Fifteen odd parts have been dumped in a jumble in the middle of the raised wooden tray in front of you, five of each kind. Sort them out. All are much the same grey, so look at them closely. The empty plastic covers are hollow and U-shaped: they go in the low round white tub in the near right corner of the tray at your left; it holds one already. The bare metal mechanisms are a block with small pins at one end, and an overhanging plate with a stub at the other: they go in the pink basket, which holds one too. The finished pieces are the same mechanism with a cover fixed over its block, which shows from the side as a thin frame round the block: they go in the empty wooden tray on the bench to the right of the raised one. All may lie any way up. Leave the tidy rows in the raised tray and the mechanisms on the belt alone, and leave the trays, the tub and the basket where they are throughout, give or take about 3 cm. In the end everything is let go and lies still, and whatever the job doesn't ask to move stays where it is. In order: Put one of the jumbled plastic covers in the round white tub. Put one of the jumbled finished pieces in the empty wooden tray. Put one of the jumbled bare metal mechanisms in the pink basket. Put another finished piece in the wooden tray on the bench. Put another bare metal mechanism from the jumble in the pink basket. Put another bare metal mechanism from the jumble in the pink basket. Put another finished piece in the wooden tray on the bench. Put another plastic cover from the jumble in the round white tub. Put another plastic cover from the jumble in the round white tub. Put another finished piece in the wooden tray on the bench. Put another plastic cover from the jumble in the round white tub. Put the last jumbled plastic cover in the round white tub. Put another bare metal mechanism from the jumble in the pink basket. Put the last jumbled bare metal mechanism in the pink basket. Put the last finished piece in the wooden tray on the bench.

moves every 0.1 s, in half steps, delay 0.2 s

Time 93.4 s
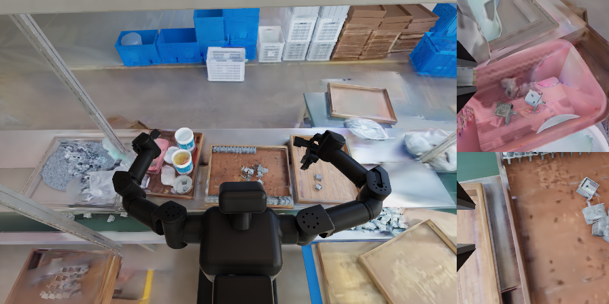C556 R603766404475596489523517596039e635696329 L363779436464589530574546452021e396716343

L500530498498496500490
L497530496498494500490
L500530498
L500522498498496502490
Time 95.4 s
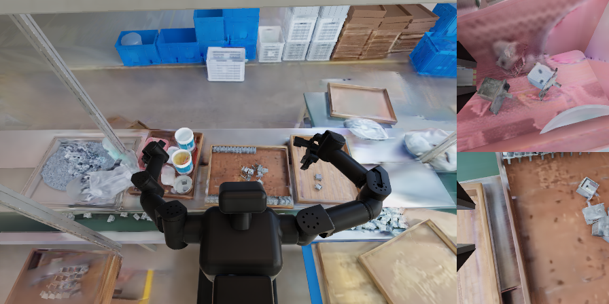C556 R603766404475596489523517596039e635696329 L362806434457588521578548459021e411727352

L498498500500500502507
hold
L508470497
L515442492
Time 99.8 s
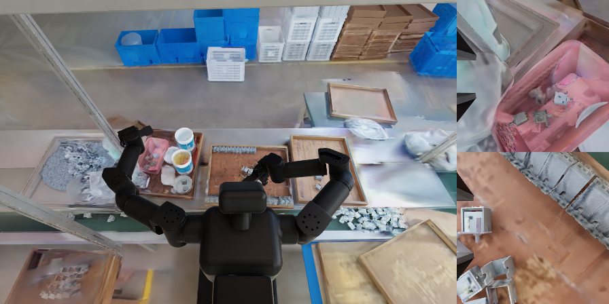C556 R542788392500599510435492575058e614698357 L352763435466592521555537425037e392705342

R500528498
R500528500
R500528500
R500520498500498500479
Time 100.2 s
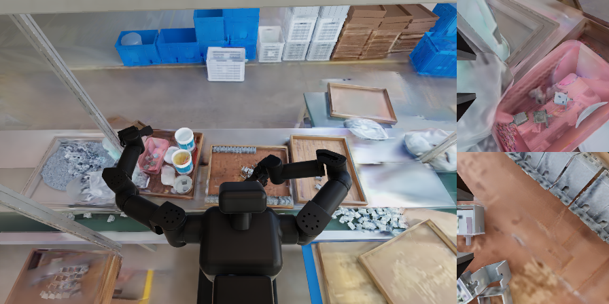C556 R542793392500599510435492575058e612701358 L352763435466592521555537425037e392705342

R499510496500498500479
R500504498500498500485
R500502498500500500490
R500492498500500500490
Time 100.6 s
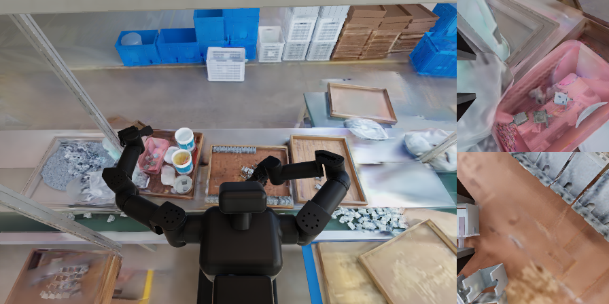C556 R542795392500599511434492575047e612702358 L352763435466592521555537425037e392705342

R499482496498500500490
R500474498
R500472502
R518456501502508502490
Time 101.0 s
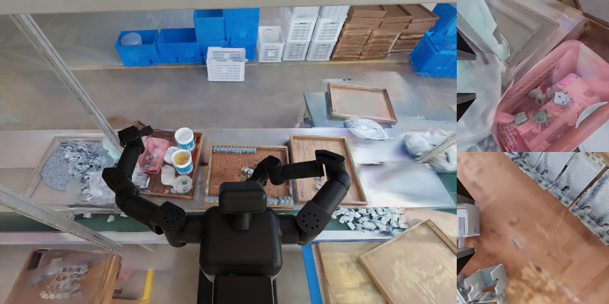C556 R542793392501600510434493575047e613700357 L352763435466592521555537425037e392705342

R536440501504514501490
R561434503506524501490
R577436503506532501490
R585438502508534501490
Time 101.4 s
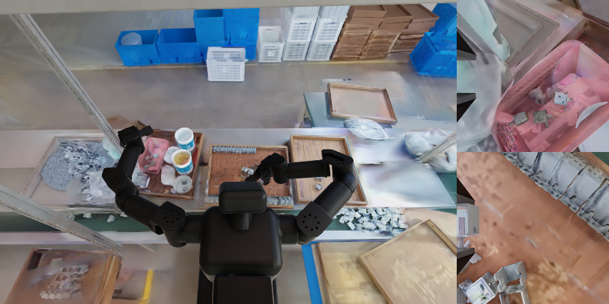C556 R550783392501599512442491581047e619696352 L352763435466592521555537425037e392705342

R585438502508534501490
R585438502506534501490
R585438504508534501490
R585438504508534501490
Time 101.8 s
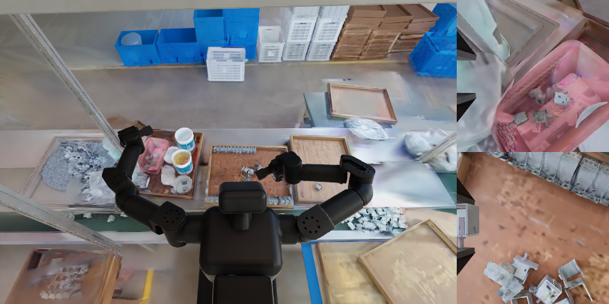C556 R568771392505599515464487592047e630692339 L352763435466592521555537425037e392705342

R585436504508534503490
R549460505506520501490
R514486502504506499490
hold
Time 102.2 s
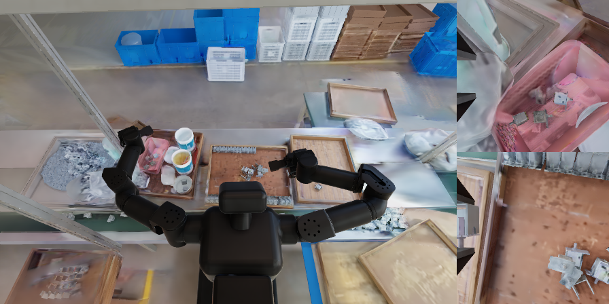C556 R583760393508598518485483597047e636690328 L352763435466592521555537425037e392705342

hold
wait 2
R509508509502502502490e501504496
R541534532506506499490e504512487
R588572552510512497490e507522481
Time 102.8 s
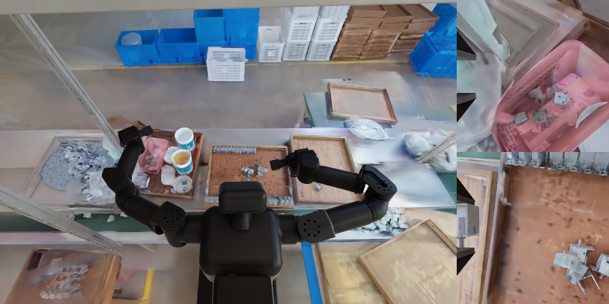C556 R584760393508598520484481597047e637691326 L352763435466592521555537425037e392705342

R637606555513518492490e510530470
R677628537512520486490e511532464
R703638505509518480490e510530460
R710634474507514479490e510526458
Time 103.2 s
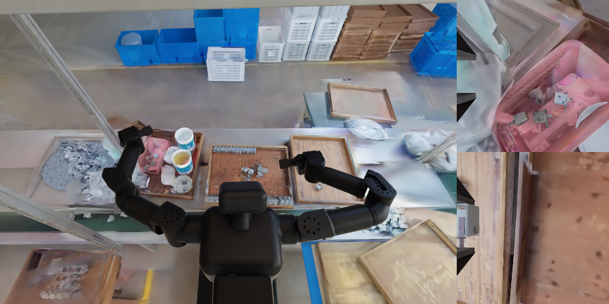C556 R608778406515594531492470595047e638695321 L352763435466592521555537425037e392705342

R697614447503510479490e508520460
R661586438499506482490e506512469
R600552453498504488490e503506481
R539520478497502494490e501502494
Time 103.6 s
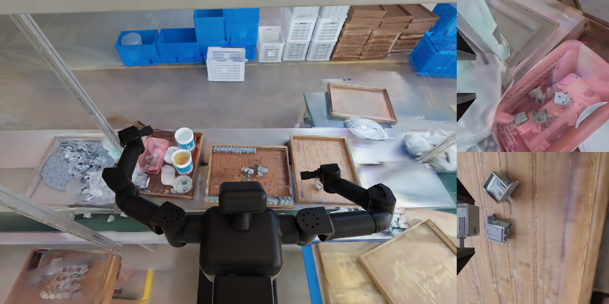C556 R647800399531589534493466594047e640699314 L352763435466592521555537425037e392705342

R507504495
hold
hold
hold
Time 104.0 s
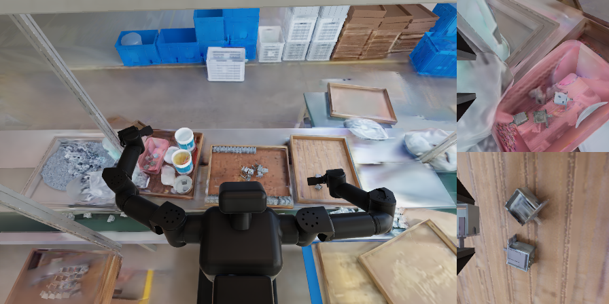C556 R652803397533588533493467594047e640700313 L352763435466592521555537425037e392705342

R500514498
R502526498
R499532496
R501532496
R500522498
R500520498
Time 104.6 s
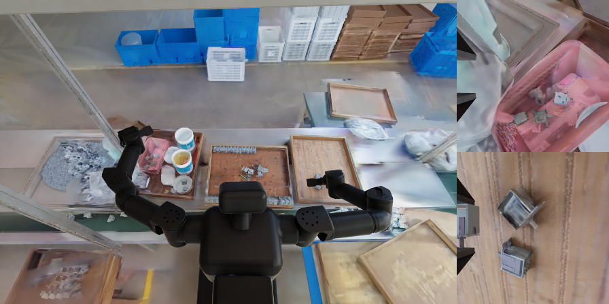C556 R652808397533588533493467594047e639701315 L352763435466592521555537425037e392705342

R500522498
R499516496500500500514
R502508498500500500510
R500504498500502500507
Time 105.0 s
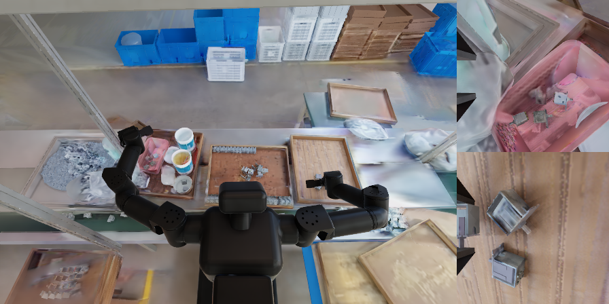C556 R652811397533588533493467594049e639702317 L352763435466592521555537425037e392705342

hold
R489474494
R484444486
R491436495
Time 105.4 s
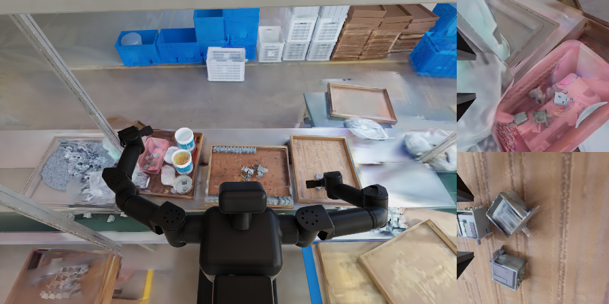C556 R651810395533589532493468595056e639702316 L352763435466592521555537425037e392705342

R496444503
R473442512498498516482
R448436520495496533482
R441428529495496537488
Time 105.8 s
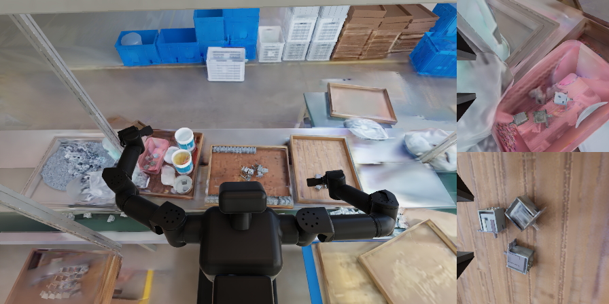C556 R648799394529591531494470595051e641699309 L352763435466592521555537425037e392705342

R445428528495496535500
R445428526495496535500
R445430526493498535500
R447430526493498535500
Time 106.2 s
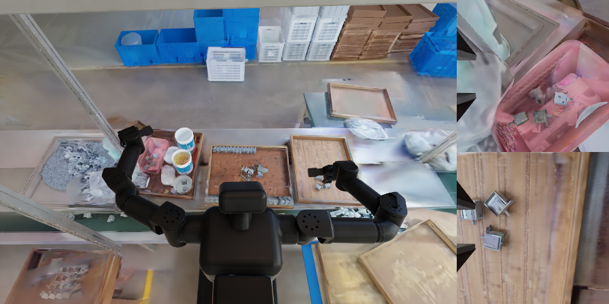C556 R634785398501597525498475597039e641696306 L352763435466592521555537425037e392705342

R443430528495496535500
R443432526495496535500
R443432524493496535500
R470460518497498519500
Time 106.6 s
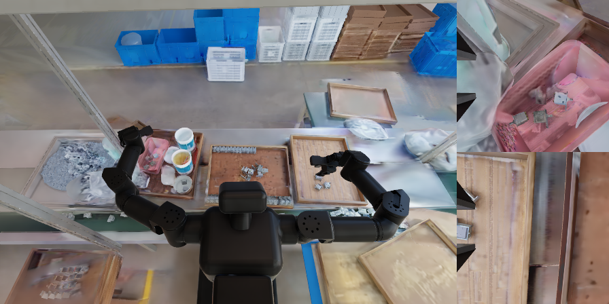C556 R622772402474595519502481598039e641695309 L352763435466592521555537425037e392705342

R495486511
hold
hold
L539504517498506498500e507502509
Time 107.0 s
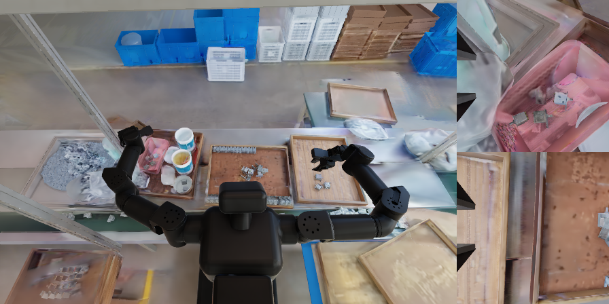C556 R618767404466593517503483599039e641694311 L352763435466592521555537425037e394705344

L643512552493524493500e527506534
L781520583488548486500e556510565
L706514557490536489500e541506547
L751508535488544490500e556504555
L852502500480562489500e585502573
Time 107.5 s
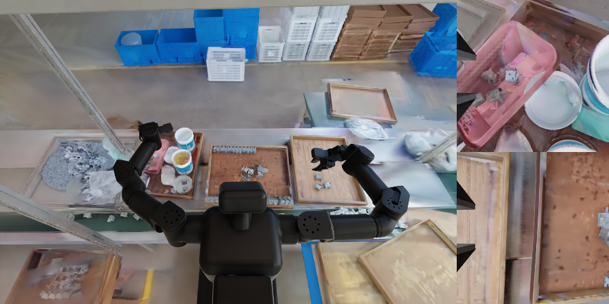C556 R618767404466593517503483599039e641694311 L391766446478595521539529412037e401706352

L779500500487554492500e569502557
L737492460487546496500e567498547
L773488414482554499500e586494552
L711490435490546499500e568496539
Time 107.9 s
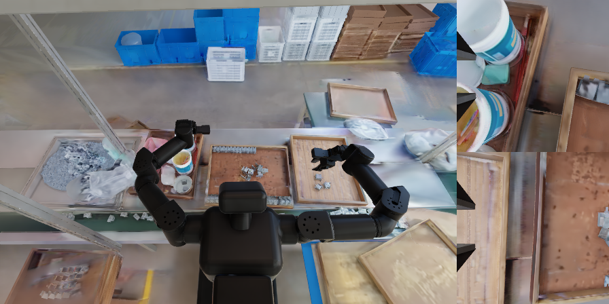C556 R618767404466593517503483599039e641694311 L444766444490598514511515402037e414706362

L627492439492530501500e548496521
L599494441492522501500e539496517
L568496464496518501500e528498512
L509500495
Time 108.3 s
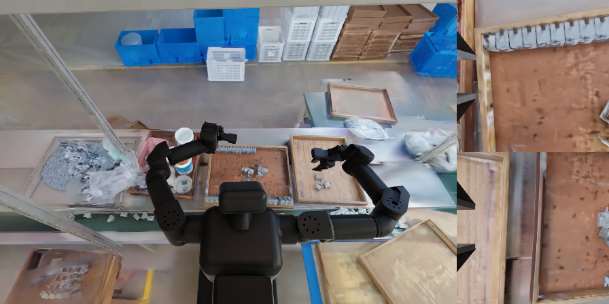C556 R618767404466593517503483599039e641694311 L483764429494599509481508402037e424706368

hold
hold
hold
hold
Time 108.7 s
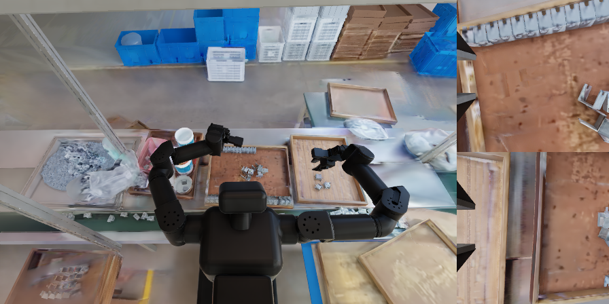C556 R618767404466593517503483599039e641694311 L484764428494599508480507402037e431708370

L554530466496512501500e527520506
L671586380490542497500e587568512
L755620292481566493500e634606503
L664578347483542494500e588572495
L594538398489524494500e553544490
L544514455497510494500e523520495
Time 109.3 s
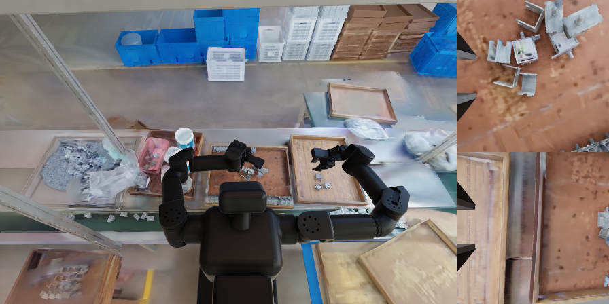C556 R618767404466593517503483599039e641694311 L520780400498600501450500413037e444718370

L524510470497506496500
hold
hold
hold
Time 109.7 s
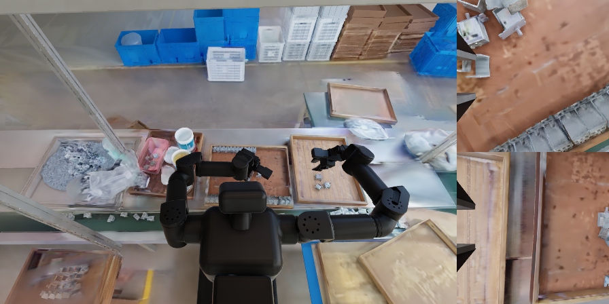C556 R618767404466593517503483599039e641694311 L526782395501600500447501415037e449722369

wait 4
L498512500500500500476
L496524503500500500476
L496520501498500502484
L498518500
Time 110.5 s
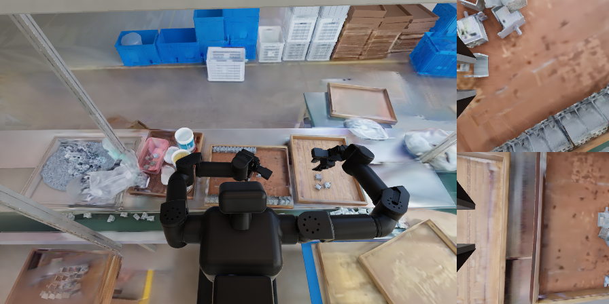C556 R618767404466593517503483599039e641694311 L525784395501600500447501415018e449723369

L502520500e502496502
L502524500e502498502
L500520502
L500522500
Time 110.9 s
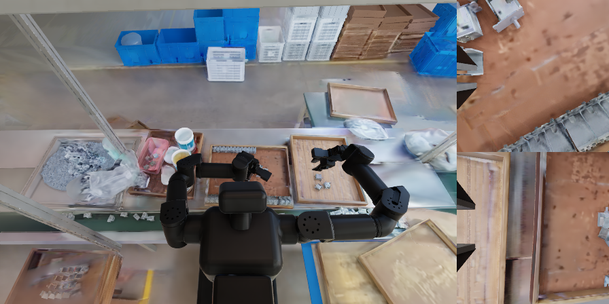C556 R618767404466593517503483599039e641694311 L525789395500600500447500415014e449724369

L502526498
L502516500500500500486
L502506500500500500486
L502500502500500500495
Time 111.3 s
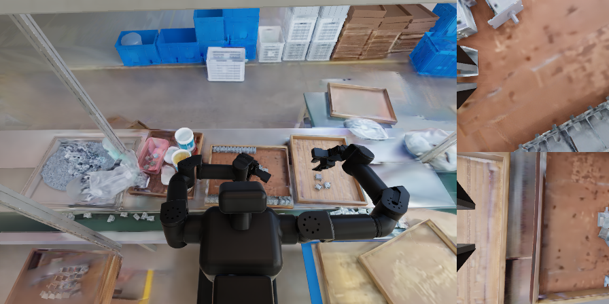C556 R618767404466593517503483599039e641694311 L525793395500600499447500415006e449725368

hold
L500492500
L500482500
L500472500
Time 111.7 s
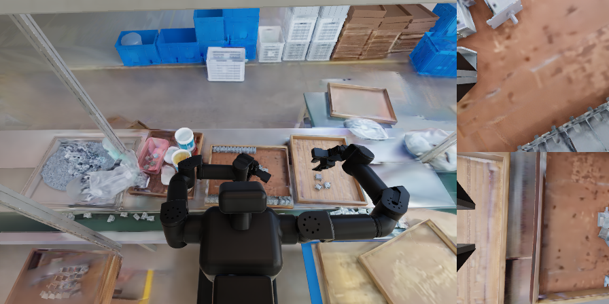C556 R618767404466593517503483599039e641694311 L525792395500600499447499415001e449725368

L501468504
L482454505501504504500
L464438503499508508500
L438432505500512516500
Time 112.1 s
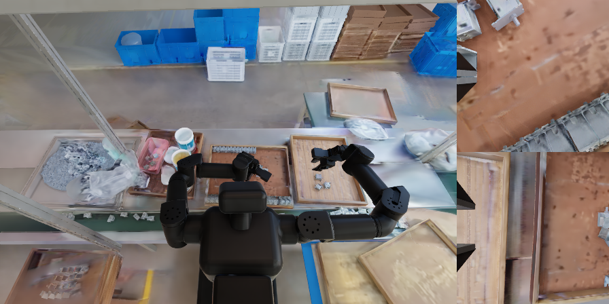C556 R618767404466593517503483599039e641694311 L523786394498600498446498416001e447721370

L418436504499514522500e454412519
L409436503497516523500e451402513
L408432509501516524500
L408434507499516524500
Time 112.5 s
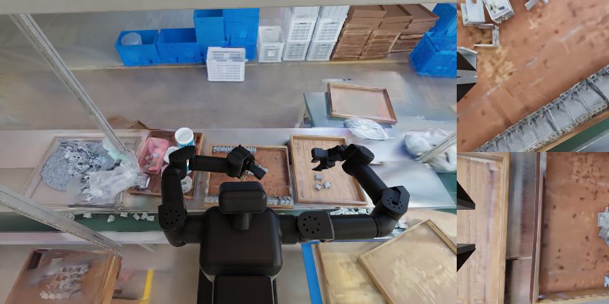C556 R618767404466593517503483599039e641694311 L508774393485599496439487422001e439708372

L409436503499516524500
L409434503499514524500e458406486
L409434503497516523500e461400481
L406430509499516524500
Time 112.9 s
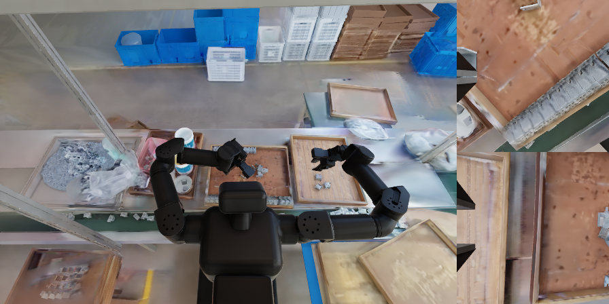C556 R618767404466593517503483599039e641694311 L489762392467594496433474430001e429693371

L408434505499514524500
L448462503502508514500
L484486504e499470492
Le506480499
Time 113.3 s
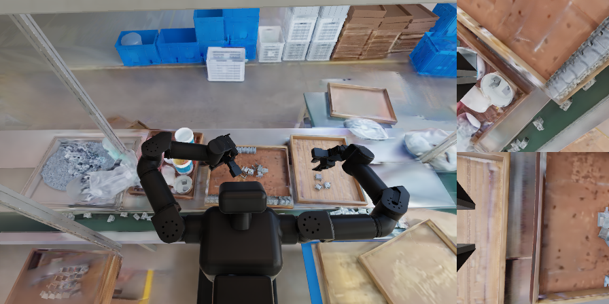C556 R618767404466593517503483599039e641694311 L473750393454589499432464437001e423680367

L501494504
hold
hold
hold
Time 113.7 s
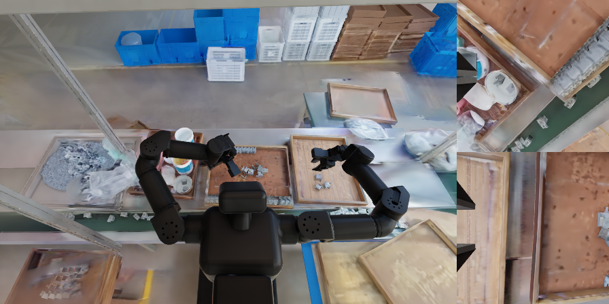C556 R618767404466593517503483599039e641694311 L473750393453588500432463437001e422677366

hold
L482518515502498498500e485510496
L427572543505496495500e447538481
L350642552506494497500e405572457
L289692520e385590430
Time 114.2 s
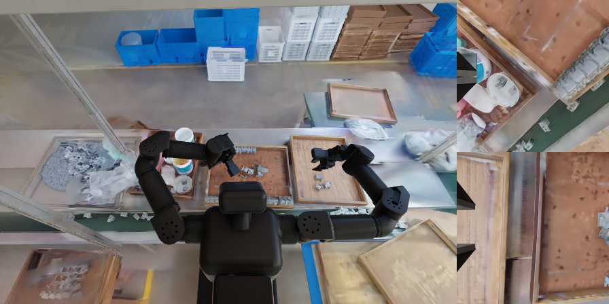C556 R618767404466593517503483599039e641694311 L468755399456590503431468436001e416682363

L267706465491496505500e388588411
L288680419487498506500e410570408
L359620421486500504500e444542433
L441550456492500503500e478518473
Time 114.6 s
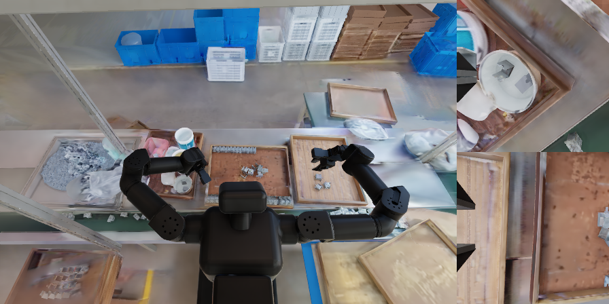C556 R618767404466593517503483599039e641694311 L425793398454589503431467435001e399695351

L488510490
hold
hold
hold
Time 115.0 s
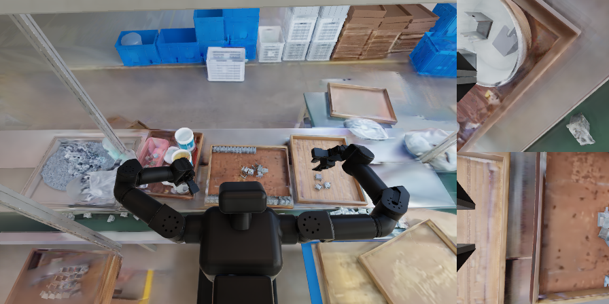C556 R618767404466593517503483599039e641694311 L417799392453588500432464437001e393699344

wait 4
L498510502509500491500
L495522505519500479500
L492528497512498486500
L495530493
L500530500
L500522498
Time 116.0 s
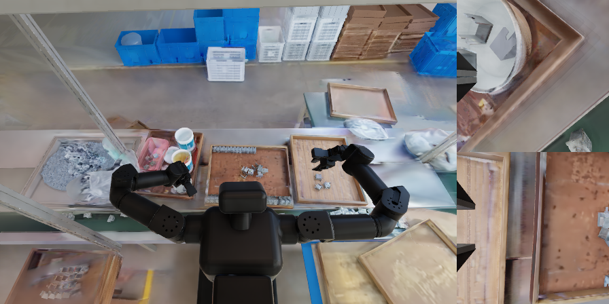C556 R618767404466593517503483599039e641694311 L417804393462592508429476434001e390700340

L500520498
L500522500
L500516498498500502514
L499508496498500500510
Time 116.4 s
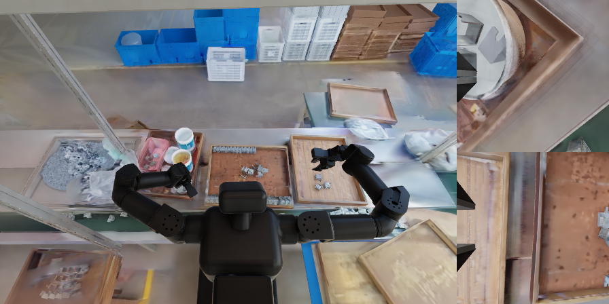C556 R618767404466593517503483599039e641694311 L417808393462592508429476434001e392702342

L500502498498500500507
hold
L508472497
L518444495
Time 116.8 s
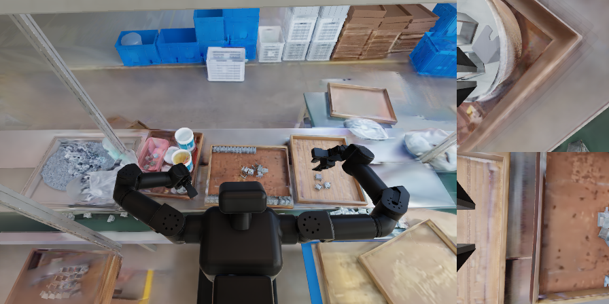C556 R618767404466593517503483599039e641694311 L417809393461592508429475434010e392702342

L515438504
L507444507
L528444514493512495528
L558440524486526490528
